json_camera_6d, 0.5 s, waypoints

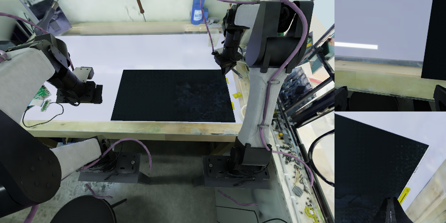R 269 -184 681, 11 59 80, 95 -30 9, 0. L -291 -42 528, -10 29 95, 99 2 10, 83. Camera 549, -2 -49 -87
{"right": {"position": [0.269, -0.184, 0.681], "rotation": [-0.297, -0.751, 0.590, 0.949, -0.303, 0.092], "gripper": 0.000}, "left": {"position": [-0.291, -0.042, 0.528], "rotation": [-0.014, -0.958, 0.285, 0.995, 0.016, 0.103], "gripper": 0.083}}

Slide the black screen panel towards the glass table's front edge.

{"right": {"position": [0.188, -0.233, 0.666], "rotation": [-0.692, -0.597, 0.406, 0.710, -0.663, 0.237], "gripper": 0.000}, "left": {"position": [-0.300, -0.054, 0.519], "rotation": [0.013, -0.966, 0.257, 0.993, 0.042, 0.111], "gripper": 0.089}}
